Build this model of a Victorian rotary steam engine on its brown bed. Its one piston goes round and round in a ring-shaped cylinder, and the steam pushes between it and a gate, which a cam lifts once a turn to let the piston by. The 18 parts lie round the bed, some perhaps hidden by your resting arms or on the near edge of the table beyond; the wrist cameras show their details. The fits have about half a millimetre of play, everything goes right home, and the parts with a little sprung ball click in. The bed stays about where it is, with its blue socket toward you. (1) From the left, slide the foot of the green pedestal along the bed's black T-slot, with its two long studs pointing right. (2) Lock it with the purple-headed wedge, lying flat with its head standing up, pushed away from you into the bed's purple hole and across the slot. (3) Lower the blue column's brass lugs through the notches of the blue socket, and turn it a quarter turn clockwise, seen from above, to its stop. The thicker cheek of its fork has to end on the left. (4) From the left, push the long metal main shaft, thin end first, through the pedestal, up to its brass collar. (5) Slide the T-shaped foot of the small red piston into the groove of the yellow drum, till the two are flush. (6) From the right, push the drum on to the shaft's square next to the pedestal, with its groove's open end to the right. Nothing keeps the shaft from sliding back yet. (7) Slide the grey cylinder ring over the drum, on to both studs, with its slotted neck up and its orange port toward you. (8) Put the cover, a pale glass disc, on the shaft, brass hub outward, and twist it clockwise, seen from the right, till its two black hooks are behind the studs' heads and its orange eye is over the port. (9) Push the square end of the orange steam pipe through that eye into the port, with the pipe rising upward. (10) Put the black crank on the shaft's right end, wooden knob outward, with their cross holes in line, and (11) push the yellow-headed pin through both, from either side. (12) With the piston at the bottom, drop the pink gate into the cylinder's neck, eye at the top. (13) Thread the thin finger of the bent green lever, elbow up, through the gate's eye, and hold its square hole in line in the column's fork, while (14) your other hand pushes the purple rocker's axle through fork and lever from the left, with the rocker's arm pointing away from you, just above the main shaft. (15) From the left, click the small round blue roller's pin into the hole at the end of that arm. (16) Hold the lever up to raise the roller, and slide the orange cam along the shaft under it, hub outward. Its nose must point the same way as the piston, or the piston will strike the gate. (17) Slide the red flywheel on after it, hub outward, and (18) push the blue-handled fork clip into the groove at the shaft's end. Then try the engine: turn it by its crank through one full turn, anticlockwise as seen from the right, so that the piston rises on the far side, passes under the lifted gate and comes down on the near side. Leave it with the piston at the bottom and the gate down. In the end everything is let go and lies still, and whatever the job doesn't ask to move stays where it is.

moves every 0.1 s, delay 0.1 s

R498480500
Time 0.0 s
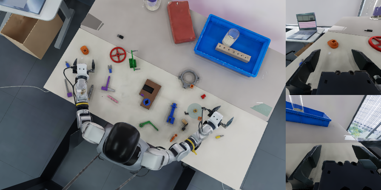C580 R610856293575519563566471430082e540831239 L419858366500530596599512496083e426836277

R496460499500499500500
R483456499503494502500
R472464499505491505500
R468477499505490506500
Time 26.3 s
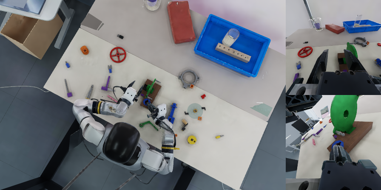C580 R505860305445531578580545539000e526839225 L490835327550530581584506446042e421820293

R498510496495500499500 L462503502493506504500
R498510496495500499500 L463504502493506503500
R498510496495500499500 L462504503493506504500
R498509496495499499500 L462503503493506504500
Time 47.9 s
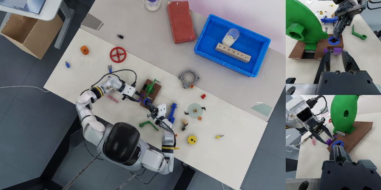C580 R504860305445531578580545539000e527838225 L496860309577549459452501412026e430821299

R498510495495500499500 L504498508
R498510495495500499500 L503498508
R498510496495500500500 L504499507
R498510496495499500500 L504499507
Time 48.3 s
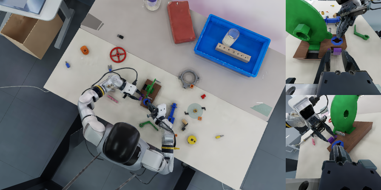C580 R504860305445531578581545539000e527838225 L497860311577548459452501412026e432821299

R498509495495499500500 L503499506
R498510495495499500500 L502498506
R498510496495500500500 L501498504
R498510496495500500500 L501498503
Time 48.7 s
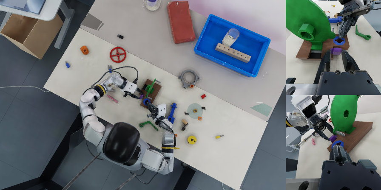C580 R504860305445531578581545539000e527838225 L498860313577548458452500412026e433821300

R498510495495500499500 L501498502
R498510495495500500500 L502498502
R498510495495500500500 L502498502
R498510496496500500500 L501498502
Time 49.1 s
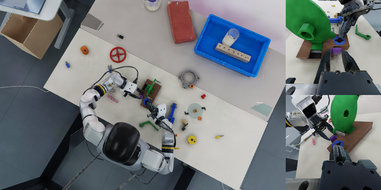C580 R504860305445531578581545539000e527838225 L498860313577548458452500412026e434821300

R498510496496500500500 L501499502
R498510495495500500500 L501499502
R498510495495499500500
R498510495495499499500
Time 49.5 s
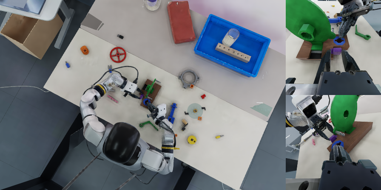C580 R504860305445531578580545539000e527838225 L498860313577548458452500413026e434821300

R498510496495500499500
R501495498497497498500 L501499501501499500512
R504480500500495497500 L501499501501499500512
R505471501502493496500 L500500499500500500507
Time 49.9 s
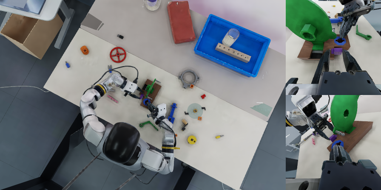C580 R506860304445536576581544538000e529837226 L498859314578548460453502412036e434821300

R507461506507489495540 L499501497
R509461508507484492540 L498502497
R513464508506482489540 L494494501499499501500
R513466508506482489527 L490487504499496501500
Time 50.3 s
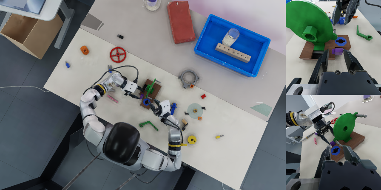C580 R510849306439536570579534552036e536834230 L498859314578548460453502412037e433821300

R513472506505482489514 L488480506499495501500
R513477504505482489505 L489479505498495500500
R513482502505482488500 L491478508498488501500
R514484502506483487500 L493478510499482502500
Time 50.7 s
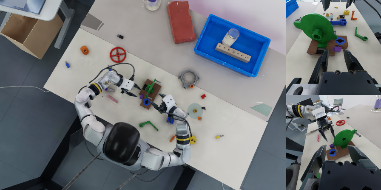C580 R515838308428541556567518572056e546825238 L493852317580550466460501408037e426815300

R514485502506483487500 L494477511499478503500
R514485502507482487500 L495476510499478502500
R514487501507482486500 L494476511499477502500
R514488501507483486500 L494476512499477502500
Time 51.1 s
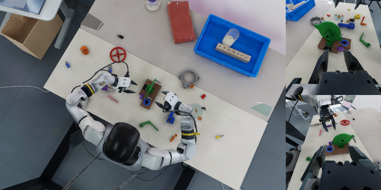C580 R518834308424548545553506584056e549819243 L491845321583553485483500402037e419809298

R514489500506483486500 L494476512499477502500
R514490500506483486500 L493477513499477502500
R515491499507483486500 L492477513499477503500
R514492498507483486500e505479511 L491477513498477503500
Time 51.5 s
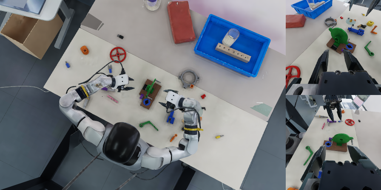C580 R522831308424557532534493594056e551813248 L488837326582556508510500400037e414802296

R514493498507482486500e504478511 L494486508499484502500
R512494497507482487500 L497493503499492501500
R510495496507482488500 L499498501
R511496496507482487500 L498500502
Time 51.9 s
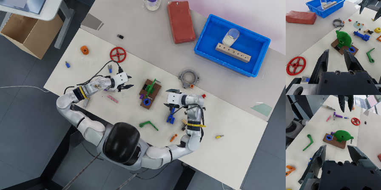C580 R526830306429568518507482598056e552806252 L486833328579558520526499403037e412799295

R512497496507482486500 L498499503
R510498495507482488500 L498500503
R509501494506482488500 L498500502
R509501493506482488500 L498501502
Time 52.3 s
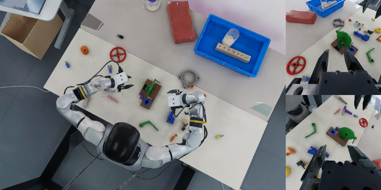C580 R530830304438578508481476595056e552799255 L486832328579558521526499404037e412798295

R509503493507483488500 L499501501
R510504493507483488500
R509504494508483487500
R511504494508483486500
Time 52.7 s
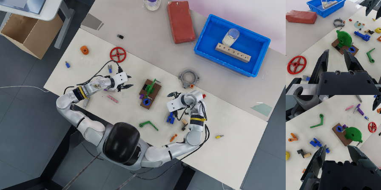C580 R532832300447585501460475588056e552796256 L486832329578558521527500404037e412798295

R510506493508483486500
R508506493508482486500
R508508492508482486500e501487497
R508509492508482486500e501485496
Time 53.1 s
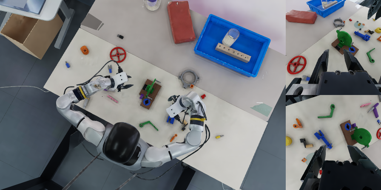C580 R535836297463593498437477574056e553794255 L486832329578558521527499404037e412798295

R508513489507482486500
R506516488507482487500
R505517489508482486500
R505518489508481486500
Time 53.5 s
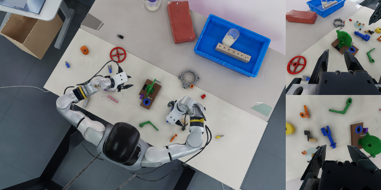C580 R537842292477597497421483559056e553792253 L486832328578558521527499404037e412798295

R503519490508483487500
R503518492508485488500
R503514495507488490500
R503506501506493494500
